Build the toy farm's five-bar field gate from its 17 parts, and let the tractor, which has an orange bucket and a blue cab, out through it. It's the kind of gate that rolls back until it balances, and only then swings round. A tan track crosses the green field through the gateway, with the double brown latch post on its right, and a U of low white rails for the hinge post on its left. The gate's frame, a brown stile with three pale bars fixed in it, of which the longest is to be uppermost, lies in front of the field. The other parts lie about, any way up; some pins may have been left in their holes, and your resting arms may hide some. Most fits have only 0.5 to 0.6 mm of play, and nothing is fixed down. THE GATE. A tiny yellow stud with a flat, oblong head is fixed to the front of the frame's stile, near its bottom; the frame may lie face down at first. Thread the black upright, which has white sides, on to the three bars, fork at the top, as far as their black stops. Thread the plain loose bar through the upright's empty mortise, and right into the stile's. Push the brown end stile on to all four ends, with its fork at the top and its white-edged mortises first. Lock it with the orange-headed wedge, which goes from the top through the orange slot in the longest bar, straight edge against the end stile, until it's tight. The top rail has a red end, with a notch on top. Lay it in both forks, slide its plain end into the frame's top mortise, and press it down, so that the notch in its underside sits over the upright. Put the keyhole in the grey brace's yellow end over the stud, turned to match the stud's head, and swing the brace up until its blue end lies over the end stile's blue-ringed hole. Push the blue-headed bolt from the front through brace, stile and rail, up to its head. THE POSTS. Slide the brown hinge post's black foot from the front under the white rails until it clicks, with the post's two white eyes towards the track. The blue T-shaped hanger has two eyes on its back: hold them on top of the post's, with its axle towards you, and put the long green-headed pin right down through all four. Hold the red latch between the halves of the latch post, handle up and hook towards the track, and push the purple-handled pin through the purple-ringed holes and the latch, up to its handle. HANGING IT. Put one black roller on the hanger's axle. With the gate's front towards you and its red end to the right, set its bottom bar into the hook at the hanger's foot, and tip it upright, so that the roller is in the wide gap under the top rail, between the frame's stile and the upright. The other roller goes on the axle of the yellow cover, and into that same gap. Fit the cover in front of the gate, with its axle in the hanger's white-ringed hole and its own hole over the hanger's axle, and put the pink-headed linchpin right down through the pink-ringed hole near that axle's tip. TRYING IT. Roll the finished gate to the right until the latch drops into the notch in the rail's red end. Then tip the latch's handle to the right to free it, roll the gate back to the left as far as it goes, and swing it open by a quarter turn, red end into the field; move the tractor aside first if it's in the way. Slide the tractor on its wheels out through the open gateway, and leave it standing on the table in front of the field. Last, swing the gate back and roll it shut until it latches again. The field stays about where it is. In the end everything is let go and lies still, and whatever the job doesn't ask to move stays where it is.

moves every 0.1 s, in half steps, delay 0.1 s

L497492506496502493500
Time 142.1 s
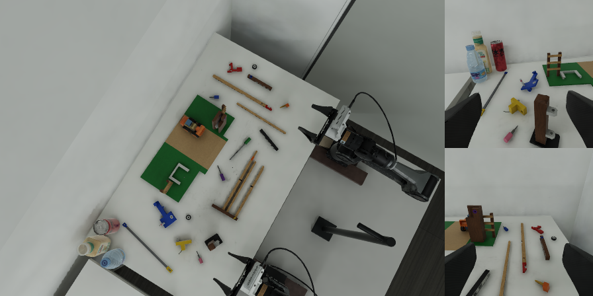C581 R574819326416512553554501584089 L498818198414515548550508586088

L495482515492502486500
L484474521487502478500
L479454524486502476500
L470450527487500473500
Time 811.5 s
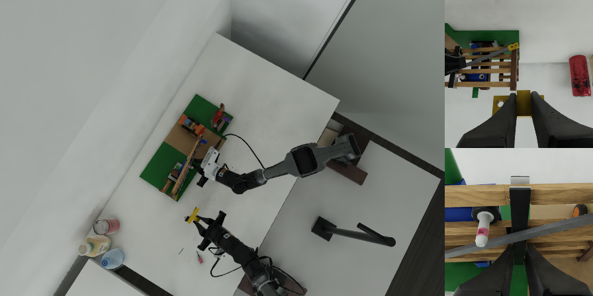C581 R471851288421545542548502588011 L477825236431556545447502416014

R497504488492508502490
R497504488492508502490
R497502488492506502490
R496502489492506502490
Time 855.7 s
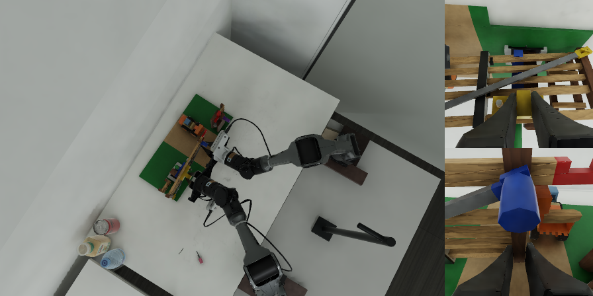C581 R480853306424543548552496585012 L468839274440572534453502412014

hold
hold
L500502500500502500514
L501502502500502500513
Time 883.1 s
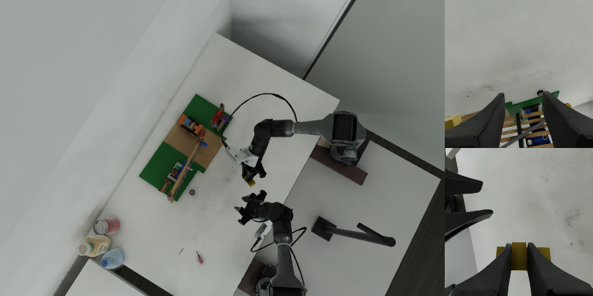C581 R523841272477572435448547571014 L516842248449585512442477422038

R496524481504462530500 L512532481504454467500
R494526482505464532500 L513532483504454467500
R497528483503466528500 L518530487505454465500
R497530483502470527500 L519528489505452465500
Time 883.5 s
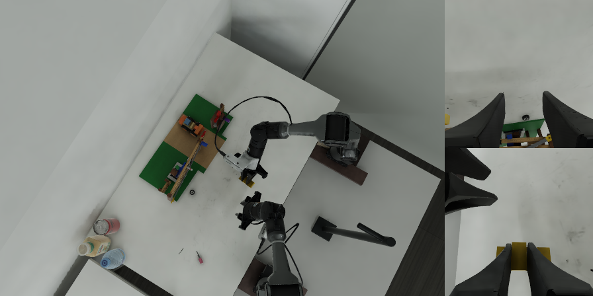C581 R523846270479571433426533558014 L517847243461592501459483411038

R499538487498480517500 L524526493505452465500
R498546489499490510500 L526524496506452466500
R502540492 L529520502506452466500
R508532493 L529518506507450465500
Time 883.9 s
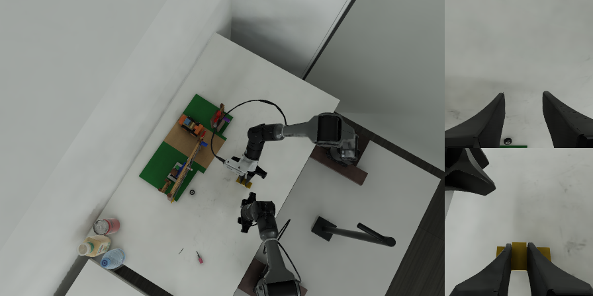C581 R521852270480570432416523549014 L519850240477597493478488403038

R509524492495502496500 L529516511507450465500
R509520492494502494500 L531514514508450463500
R511514491494502494500 L532510518508450463500
R512506493494500494500 L532508523509450464500
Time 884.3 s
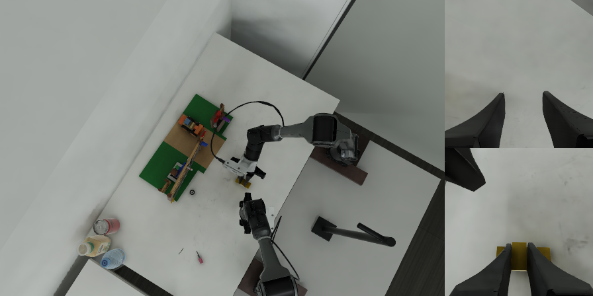C581 R521856270479571432416522549014 L522852240494599491500491400038

R512502493495500496500 L530504527511450463500
R512502493495500496500 L530502531511448463500
R514502492494500494500 L527498535511448463500
R514502492494500494500 L526494540511448463500
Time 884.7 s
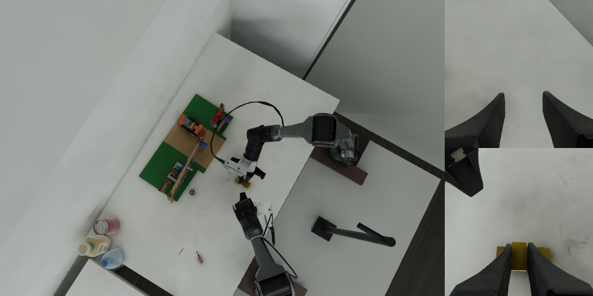C581 R520857270479570432416522549014 L524852241511599494522491403038

R513502495494500494500 L524490544513448462500
R511502496495500496500 L521486548514446461500
R511502496 L519482552514446461500
R507502496 L515480556514446461500
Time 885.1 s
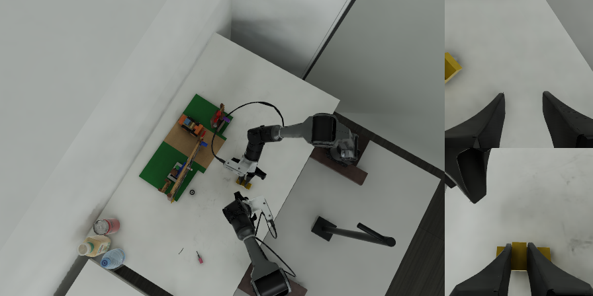C581 R521857269479569431416524549014 L525852244527596501542489410038

R505502497 L509474559516448460500
L506470561518446459500
L501466564518446459500
L497462567518446459500
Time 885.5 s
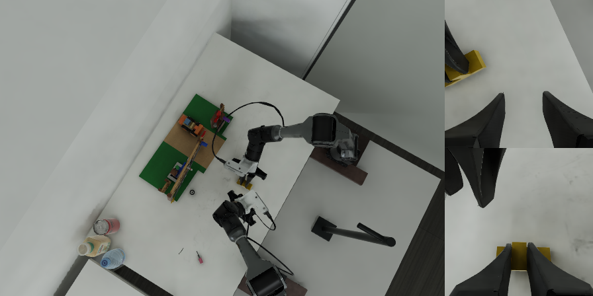C581 R522857269480569430416525549014 L525850250540591513560485421038

L489458569521446460500
L487454568522448462500
L490460557518460468500
L490460554518464471500
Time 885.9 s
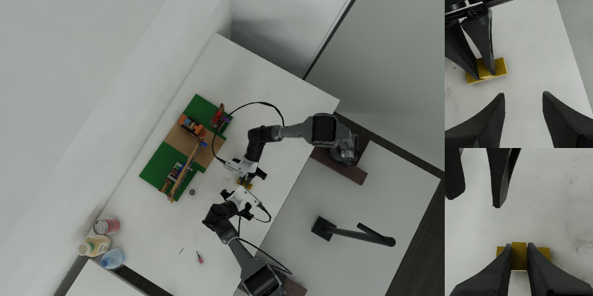C581 R522857268480569430416525549014 L522847255548583528573479435038

L490462550517466474500
L490460550517466474500
L493464544515474477500
L493466544516476479500
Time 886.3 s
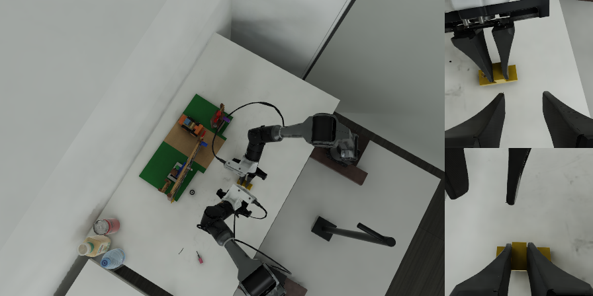C581 R522857268480569430416525549014 L520845258550579536578476443038

L492464542516476479500
L492462542516476479500
L490462543516476479500
L490462543516476479500
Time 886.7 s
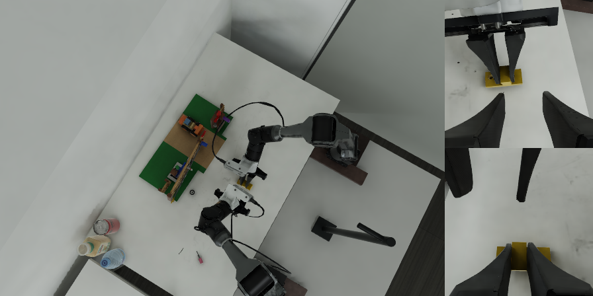C581 R522857268480569430416525549014 L518844260551576540580473447038

L493464539515478482500
L495464535514480485500
L499466533514484485500
L499468533512484486500
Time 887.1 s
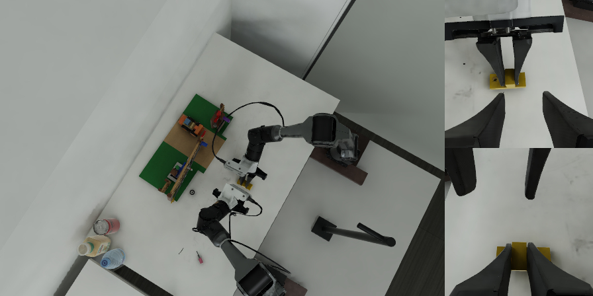C581 R522857268480569430416525549014 L517843261552574543582472450038

L500468532513484487500
L500468532513486487500
L500472528512488488500
L500476523511490491500
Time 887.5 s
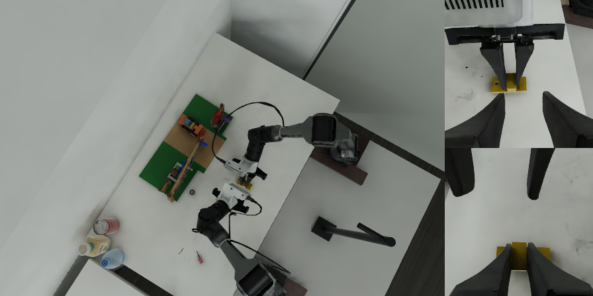C581 R522857268480569430416525549014 L517841263552572546583471452038

L500482516508492493500
L502488511504496495500
L500494504
hold
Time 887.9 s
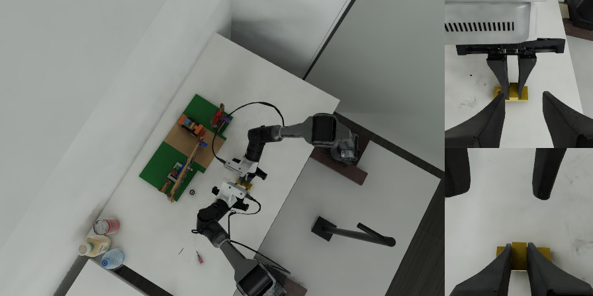C581 R522857268480569430416525549014 L517839265553569550583470454038

hold
R500500500502500499519
R498500501502500499519
R497496502501500502510
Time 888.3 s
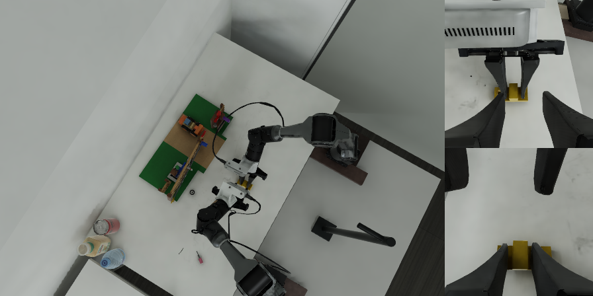C581 R523858268481569430417526549027 L517839265553569550583470454038

R494494501
R494494501
R494494501
R497484506500500500500
R501472513
R505462516
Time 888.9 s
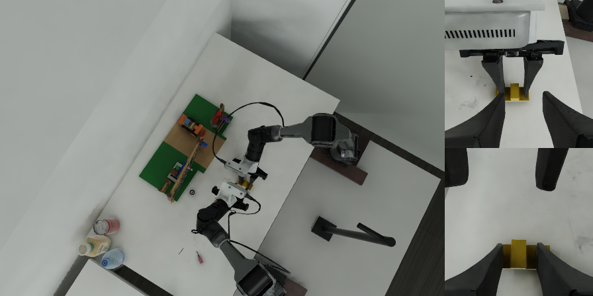C581 R523858269481570431416526548032 L517839265553569550583470454038

R505454520
R502464515
R501476509
R498486504
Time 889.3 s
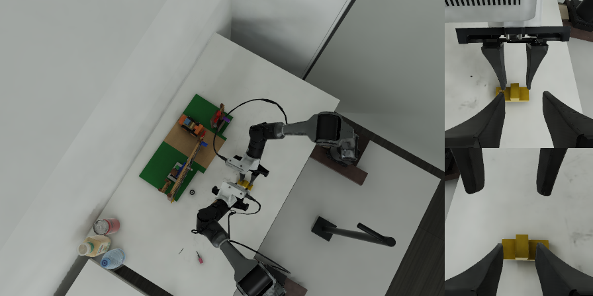C581 R524853271482570431416526548032 L517839265553569550583470454038

R497488502
R497488502
R497488502
R497488502
R498492501
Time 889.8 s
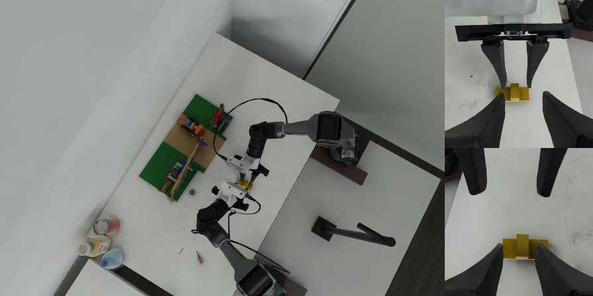C581 R524852271482570431416526548032 L517839265553569550583470454038

R498496501
hold
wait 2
R503488510502504496508 L495512496502500503500
R509476520505508492508 L488524491
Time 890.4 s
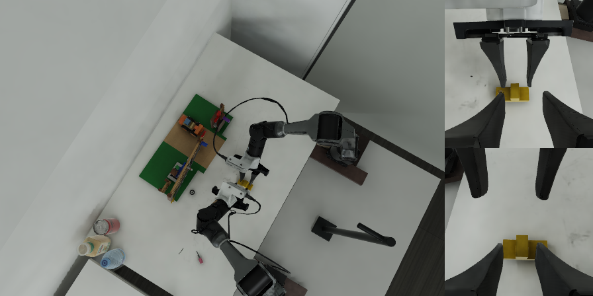C581 R524851272481569430416526548034 L517839265553569550583470454038

R516476544513516487500 L496540498503500505500
R519482561520520483500 L509554507
R523492575527526479500 L515554514
R527500582528530477500 L520546518
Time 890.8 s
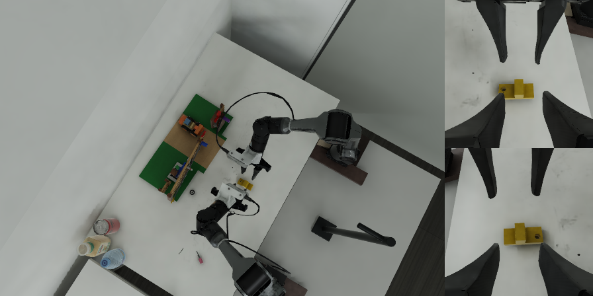C581 R525847277480574435421527555040 L516842265552568551584471453038

R526506587529532478500 L517530513
R522510589530534480500 L510520506
R517512592529536483500 L504514500
R513514592530538484500 L503512498
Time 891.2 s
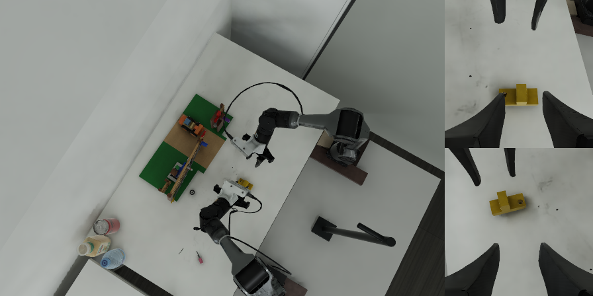C581 R530845291481585451436527572040 L518847268551568552584472454038

R503516596532540488500 L505512497
R494518592532538491500 L505512497
R487516573526528496500 L503510498
R475516564522522501500 L502506499
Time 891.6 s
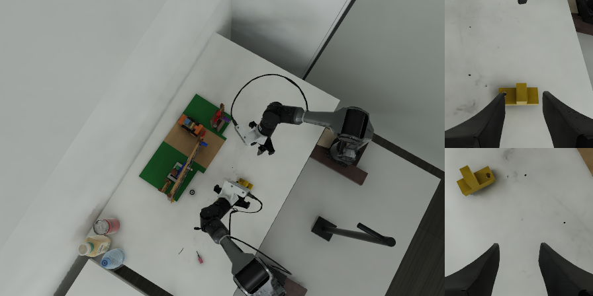C581 R533845303483593467453522586040 L518848267551569552584472454038

R466516557519518505500
R462518555519516505500
R464520549518514503500
R470518541515510505500
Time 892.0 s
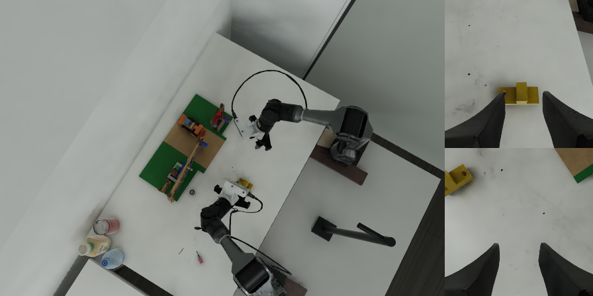C581 R532846308482595473461518590040 L518848267551569552584472454038

R470518532513506506500
R468520528511504507500
R464520526511504507500
R461520525511504507500
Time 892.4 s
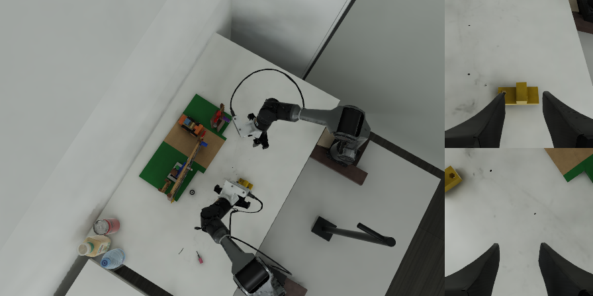C581 R530847310483595475464517592040 L518848267551569552584472454038

R463520524511502507500
R465518523511502507500
R470516520511500507500
R474514520511500507500
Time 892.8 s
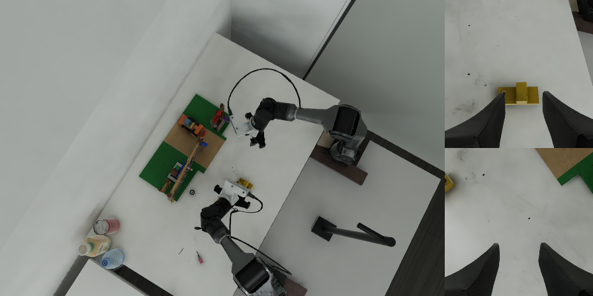C581 R528848311483596476465517592040 L518848267551569552584472454038

R478512518511500507500
R480510517511500507500
R479510515512500509500
R479510515511500510500
